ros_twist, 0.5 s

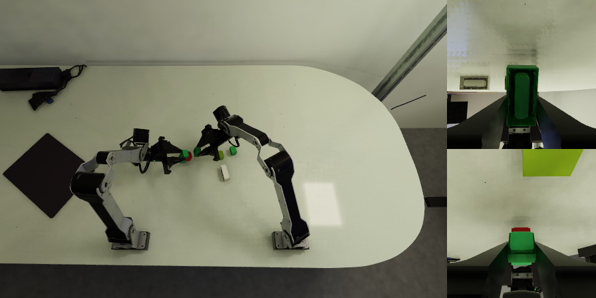R 350 58 66, -18 74 -65, -97 -24 0, 31. L 334 126 57, 23 -81 -54, 96 27 1, 31. Camera -105 -32 943, 47 -2 -88, 0 -100 2

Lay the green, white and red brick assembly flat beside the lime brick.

right_twist: {linear: {x: -0.017, y: -0.086, z: 0.001}, angular: {x: -0.16, y: -0.03, z: 0.01}}
right_gripper: {position: 0.018}
left_twist: {linear: {x: 0.000, y: 0.000, z: 0.000}, angular: {x: 0.00, y: 0.00, z: 0.00}}
left_gripper: {position: 0.018}
